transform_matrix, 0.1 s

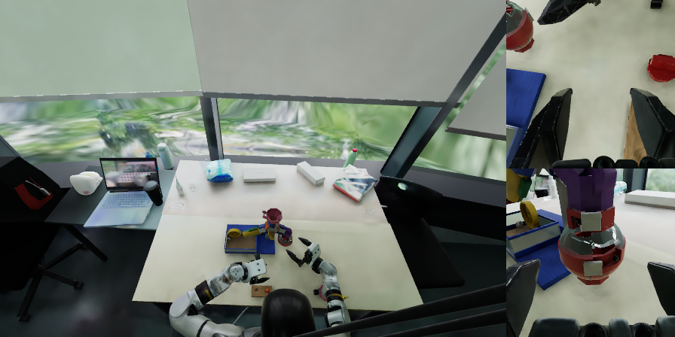R 392 -92 66, 66 74 -7, 74 -67 -6, 81. L 261 30 97, 30 -74 -60, -95 -25 -18, 43. Camera -73 66 1016, 70 4 -71, 6 -100 0
right matrix: 0.091 0.743 0.664 0.392 0.016 -0.667 0.745 -0.092 0.996 -0.057 -0.072 0.066; gripper: 0.081
left matrix: 0.019 -0.952 0.305 0.261 -0.626 -0.249 -0.739 0.030 0.779 -0.177 -0.601 0.097; gripper: 0.043

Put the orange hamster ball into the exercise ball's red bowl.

right matrix: 0.091 0.742 0.664 0.392 0.015 -0.667 0.745 -0.092 0.996 -0.058 -0.072 0.066; gripper: 0.082
left matrix: -0.037 -0.985 0.169 0.253 -0.702 -0.095 -0.706 0.039 0.711 -0.144 -0.688 0.085; gripper: 0.044
